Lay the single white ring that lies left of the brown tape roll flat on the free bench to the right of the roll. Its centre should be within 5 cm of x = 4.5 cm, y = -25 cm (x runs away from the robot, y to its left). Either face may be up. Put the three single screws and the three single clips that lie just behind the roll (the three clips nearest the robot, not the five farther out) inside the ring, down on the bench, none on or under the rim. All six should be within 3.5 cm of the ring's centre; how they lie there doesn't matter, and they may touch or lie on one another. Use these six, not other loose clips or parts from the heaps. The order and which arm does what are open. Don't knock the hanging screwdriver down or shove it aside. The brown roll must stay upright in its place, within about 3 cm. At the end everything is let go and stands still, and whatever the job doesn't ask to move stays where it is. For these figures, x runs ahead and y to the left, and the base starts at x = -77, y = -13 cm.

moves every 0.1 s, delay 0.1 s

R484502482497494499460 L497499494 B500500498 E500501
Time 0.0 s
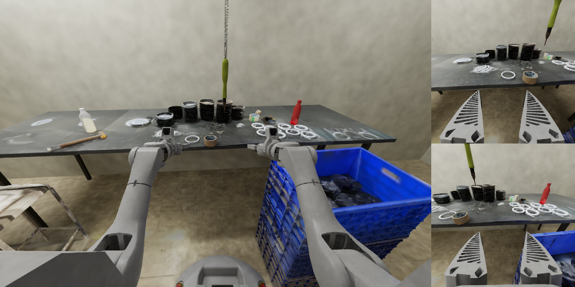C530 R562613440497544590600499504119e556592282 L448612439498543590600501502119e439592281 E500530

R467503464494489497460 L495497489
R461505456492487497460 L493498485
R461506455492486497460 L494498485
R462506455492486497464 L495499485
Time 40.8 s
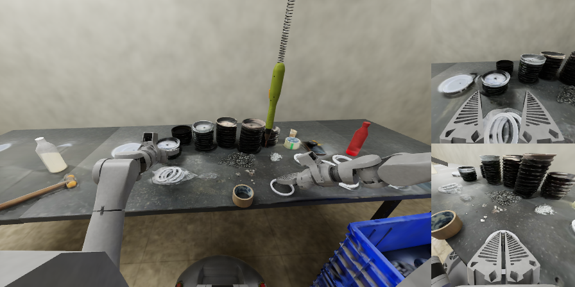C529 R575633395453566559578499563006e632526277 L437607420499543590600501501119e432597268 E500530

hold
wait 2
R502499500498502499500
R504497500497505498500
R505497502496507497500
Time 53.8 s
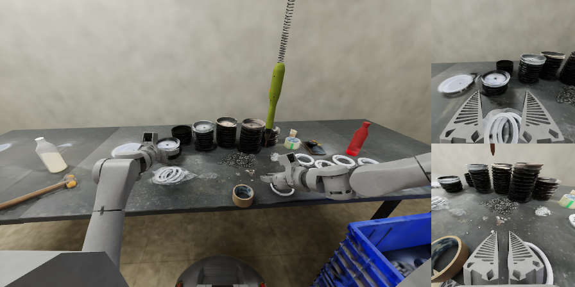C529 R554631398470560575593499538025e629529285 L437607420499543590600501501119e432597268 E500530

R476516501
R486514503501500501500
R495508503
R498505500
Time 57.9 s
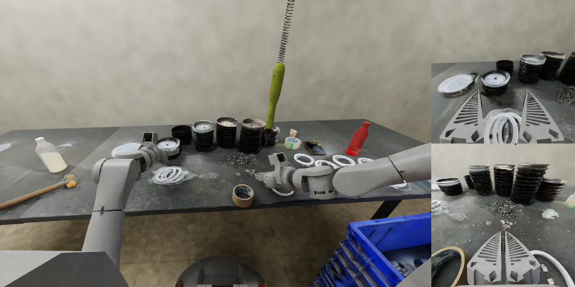C529 R551631402471560575593499537007e627530291 L437607420499543590600501501119e432597268 E500530

R500501498
R499501498
R499501498
R499501498
R500501498
R500501498
R499500498
R499501498
R500501498
R500501498
R500501498
R511500493497500499500
R523499488495500499500
R535496486494500498500
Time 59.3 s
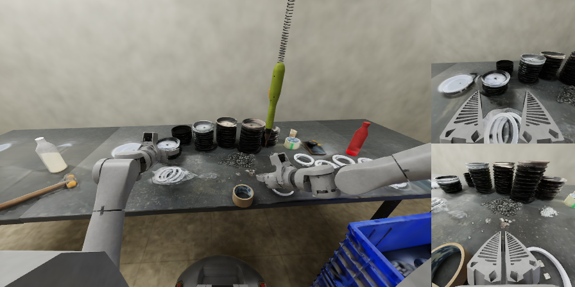C529 R555632399472563572593500537007e629528287 L437607420499543590600501501119e432597268 E500530

R543496483492500497500
R545494484492500497500
R545492485493500497500
R538498490495500498500
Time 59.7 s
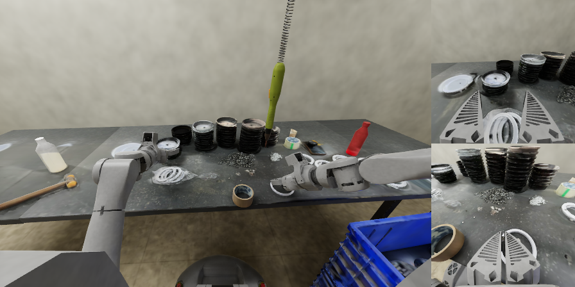C529 R572633390474573563593500538007e633525276 L437607420499543590600501501119e432597268 E500530

R529503494497501498500
R520508495498501498500
R512510496498500499500
R507510497
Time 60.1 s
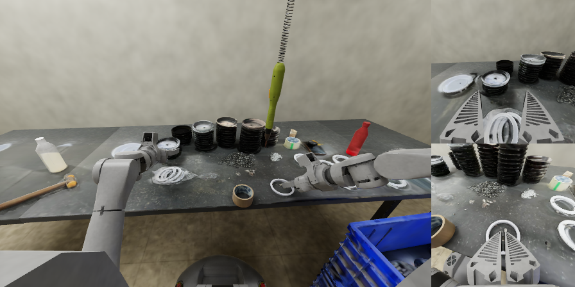C529 R581635388476576561593500536007e634526271 L437607420499543590600501501119e432597267 E500530

R504510497
R502507498
R501506499
R500504499
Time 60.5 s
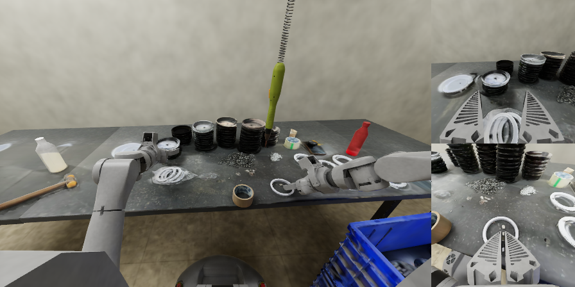C529 R582638387477576560593500536007e633526271 L437607420499543590600501501119e432597267 E500530

hold
hold
hold
R499500500500499500514
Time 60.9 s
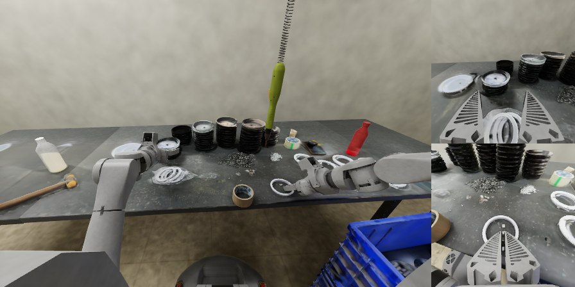C529 R582638387477577560593500536007e633526272 L437607420499543590600501501119e432597267 E500530

R500500500500499500509
hold
hold
hold
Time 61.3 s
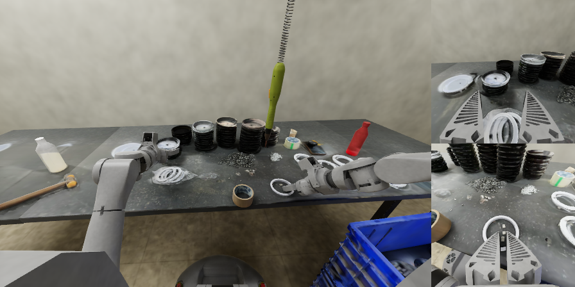C529 R582638387476577560593500537016e633526271 L437607420499543590600501501119e432597267 E500530

hold
R500494500
R500489500
R487484499499501500500
R475483499498502500500
R459483499498502499510
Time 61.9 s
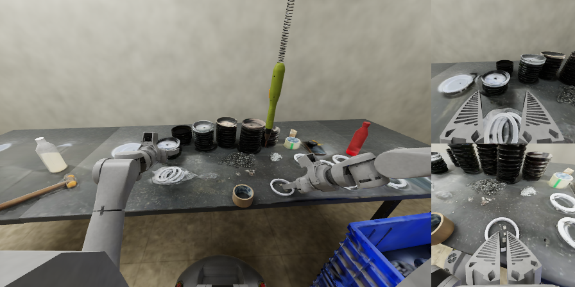C530 R578633387477577559594500535016e633524274 L437607420499543590600501501119e432597268 E500530

R448485497497502498510
R441488494496502499506
R441490494496501499500
R442491496496501499500
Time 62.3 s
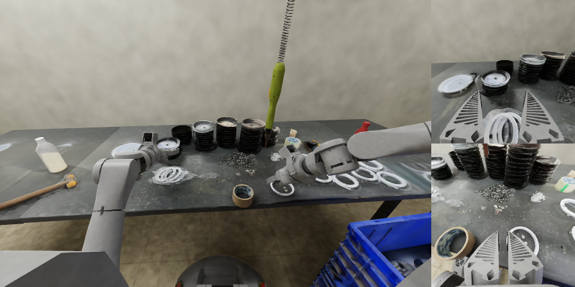C529 R557626387481580557595500531025e627518289 L437607420499543590600501501119e432597267 E500530

R443491499495502498500
R450502511494502498495
R459514523494502498495
R474524524495502497500
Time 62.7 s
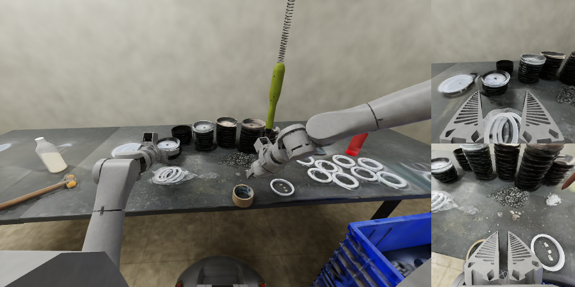C529 R537625393485584552596501526020e615515307 L437607420499543590600501501119e432597267 E500530

R483529521496501497500
R490525512497500499500
R493518507
R497510502
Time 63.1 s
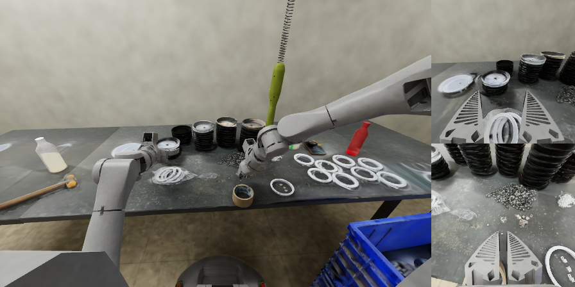C529 R533634400487586549597500526020e605518316 L437607420499543590600501501119e432597267 E500530

R498504499
R498501498
R498500499
R498500499
R498500499
R498500499
R499500499
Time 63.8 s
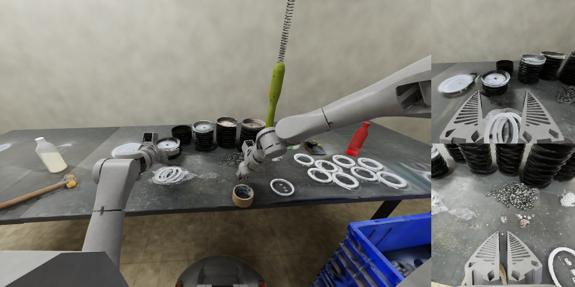C529 R532634400487586549597500526020e604519317 L437607420499543590600501501119e432597267 E500530

R500501498
R500500499
R499505501
R498509503
R498510504
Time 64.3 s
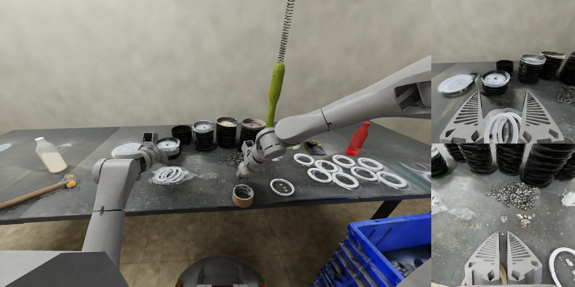C529 R532636401487586548597500526020e604520318 L437607420499543590600501501119e432597267 E500530

R498508505
R498505504
R498504503
R498502503
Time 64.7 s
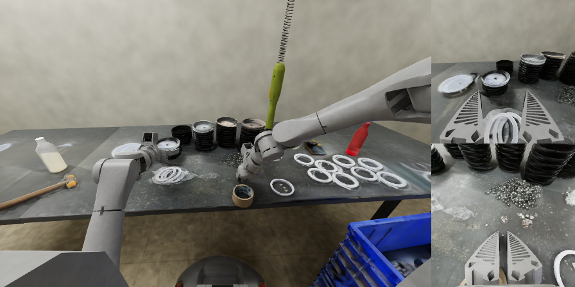C529 R532639402487587548597500526020e602521318 L437607420499543590600501501119e432597267 E500530

R499501502
hold
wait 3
R500500501500500500495
R500500501500500500495
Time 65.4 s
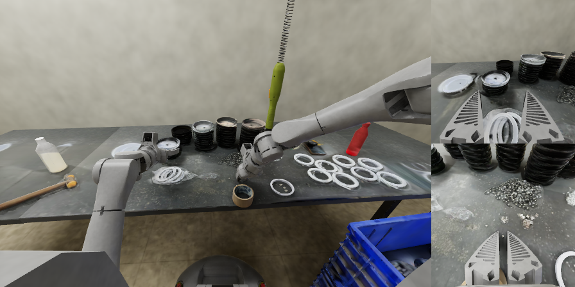C529 R532639402487586549597500526017e602522319 L437607420499543590600501501119e432597267 E500530

R499500500500500500495
R499501499500500500495
R499500500500500500495
R500500500500500500495
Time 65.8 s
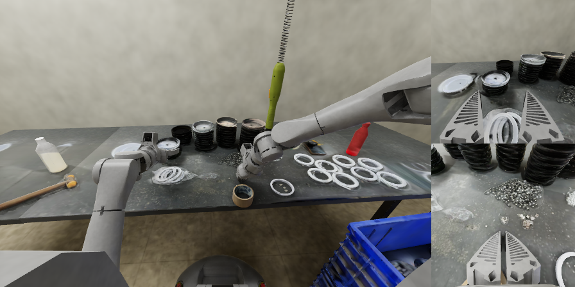C529 R531639403487586549597500526007e602522319 L437607420499543590600501501119e432597267 E500530

R500500500500500500495
hold
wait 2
R500496500500500500508
R500491500
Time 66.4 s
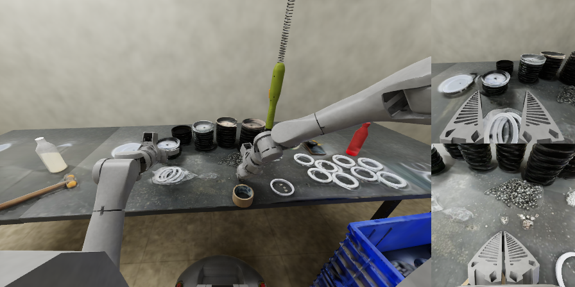C529 R531639403487586549597500526003e602521318 L437607420499543590600501501119e432597267 E500530

R502481493
R506474486501501500500
R510474480502501501500
R514478477503501501500
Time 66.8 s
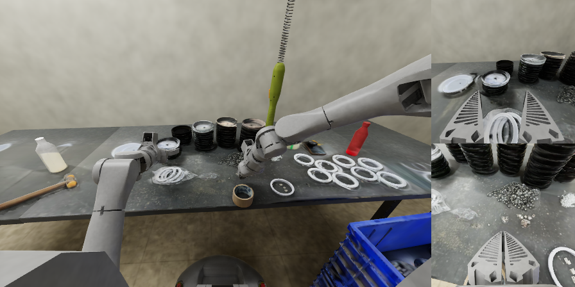C529 R533631397486586549597500526003e606518316 L437607420499543590600501501119e432597267 E500530

R510486488
R504493498
R502497501
R502499501
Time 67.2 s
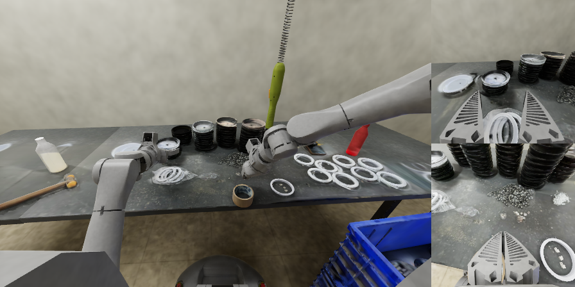C529 R535628394486585551597500526003e611516312 L437607420499543590600501501119e432597267 E500530

R502499501
R502499501
R502499501
R502499501
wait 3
